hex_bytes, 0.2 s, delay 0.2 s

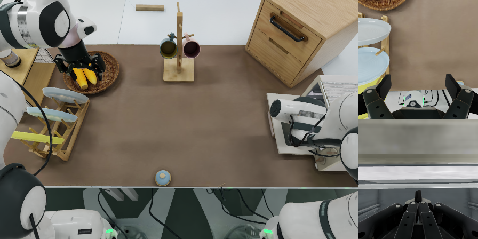R 682 880 468, 91 42 2, -1 -1 100, 0. L -314 646 517, 4 100 -8, 100 -4 -1, 88. Camera 949, 1 88 48, 100 -1 0

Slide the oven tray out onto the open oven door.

8447F582380780580DFE9800800800800800800000
